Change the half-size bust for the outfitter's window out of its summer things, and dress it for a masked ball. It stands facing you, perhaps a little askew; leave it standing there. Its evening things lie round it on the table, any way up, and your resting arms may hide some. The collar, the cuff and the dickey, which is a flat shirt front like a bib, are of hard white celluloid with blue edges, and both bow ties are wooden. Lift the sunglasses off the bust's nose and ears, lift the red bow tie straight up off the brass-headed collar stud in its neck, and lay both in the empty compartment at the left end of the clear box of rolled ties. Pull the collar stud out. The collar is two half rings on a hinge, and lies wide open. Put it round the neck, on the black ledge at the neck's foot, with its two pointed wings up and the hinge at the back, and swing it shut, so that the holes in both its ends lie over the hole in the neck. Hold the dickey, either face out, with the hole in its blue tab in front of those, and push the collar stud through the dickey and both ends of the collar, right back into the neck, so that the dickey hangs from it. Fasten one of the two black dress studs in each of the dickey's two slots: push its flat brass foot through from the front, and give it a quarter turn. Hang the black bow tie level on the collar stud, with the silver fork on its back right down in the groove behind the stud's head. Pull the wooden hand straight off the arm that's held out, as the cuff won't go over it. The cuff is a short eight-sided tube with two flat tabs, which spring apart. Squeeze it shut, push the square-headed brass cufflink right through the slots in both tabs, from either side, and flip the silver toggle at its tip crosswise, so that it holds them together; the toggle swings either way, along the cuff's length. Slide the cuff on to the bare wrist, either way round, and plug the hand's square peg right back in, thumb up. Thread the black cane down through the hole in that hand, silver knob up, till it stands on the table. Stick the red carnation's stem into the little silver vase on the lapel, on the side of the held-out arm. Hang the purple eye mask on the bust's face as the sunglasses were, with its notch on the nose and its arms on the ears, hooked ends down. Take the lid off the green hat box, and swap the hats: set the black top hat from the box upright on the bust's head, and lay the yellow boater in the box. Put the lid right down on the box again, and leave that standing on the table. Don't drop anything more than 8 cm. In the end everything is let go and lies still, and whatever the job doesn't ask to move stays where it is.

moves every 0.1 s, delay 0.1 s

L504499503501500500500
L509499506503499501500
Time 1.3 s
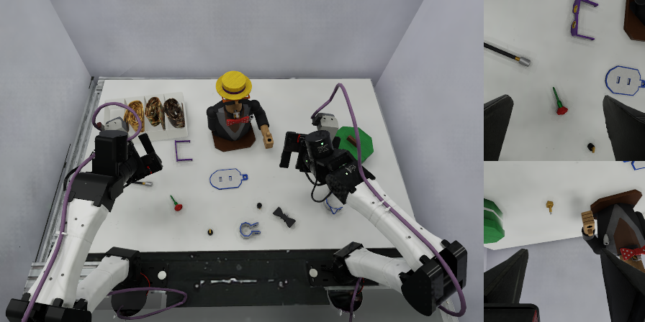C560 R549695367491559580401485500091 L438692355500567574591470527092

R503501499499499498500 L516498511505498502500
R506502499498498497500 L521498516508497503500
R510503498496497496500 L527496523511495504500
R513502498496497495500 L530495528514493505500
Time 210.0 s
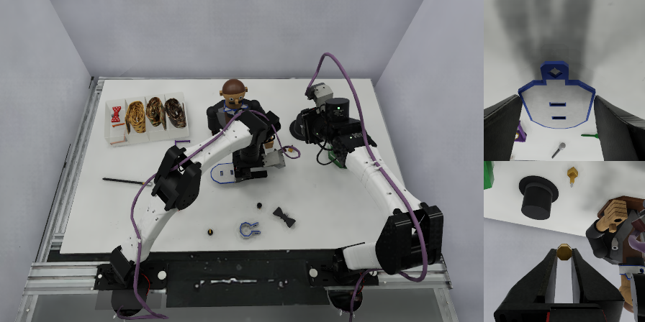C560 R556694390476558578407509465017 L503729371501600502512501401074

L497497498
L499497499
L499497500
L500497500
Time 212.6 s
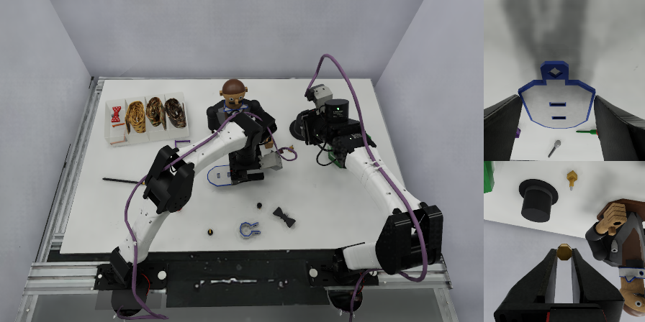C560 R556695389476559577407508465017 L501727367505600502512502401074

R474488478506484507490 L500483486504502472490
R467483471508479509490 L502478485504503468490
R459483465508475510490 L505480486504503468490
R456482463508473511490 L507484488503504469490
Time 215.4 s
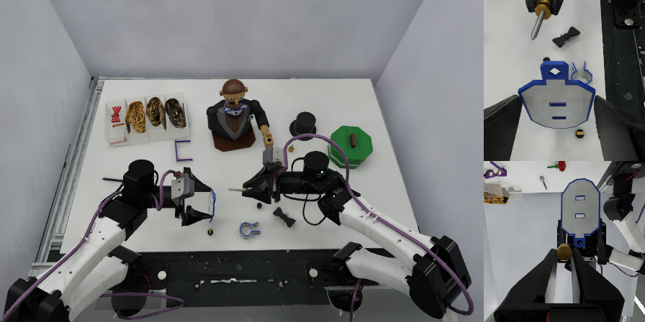C560 R506688335402516508492501400017 L486697330598520510510501401074

R491497483499491503490 L501496496499504493490
R491498483499491502490 L500498496499504494490
R492499483499491502490 L500498496499503495490
R493500484499491502490 L499501496499503495490
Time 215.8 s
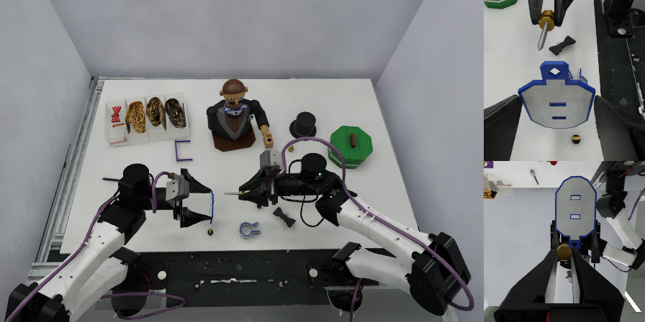C560 R504687332401513502498502400017 L486695329599513508508501400074

R495499487499493502490 L500501498499502496490
R496499488498494502490 L500501500499502497490
R497499490498495501490 L501501501
R497499491498495501490 L501502502
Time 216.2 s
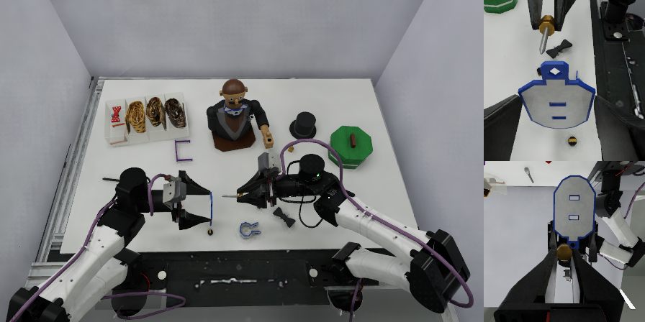C560 R503687331401512499501503400017 L486695327599510508508500400074

R498499491498495500490 L501503502
R498499491498496500490 L501503502
R498499492498496500490 L501504502
R499498495 L500503502
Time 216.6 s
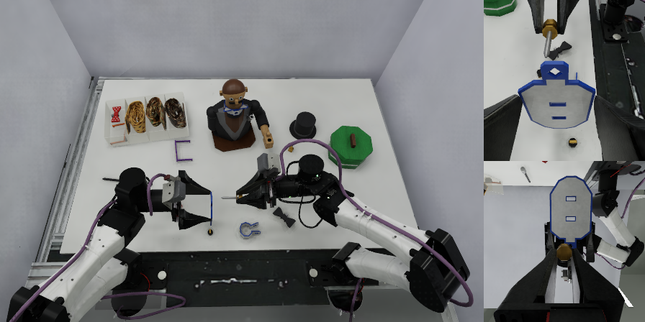C560 R502687329401511497503502400017 L486695327599509507507500400074

R500499498 L500502501
hold
hold
R500499502
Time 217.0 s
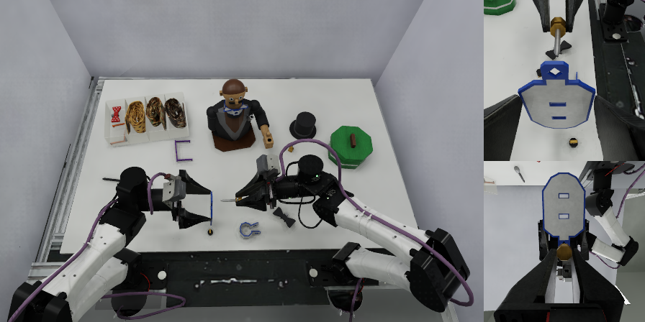C560 R502687328401511494506501400017 L486696328599508506506499400074

R500499502
R500499502
R500499501
hold
R500498501
R500498501
R500497501
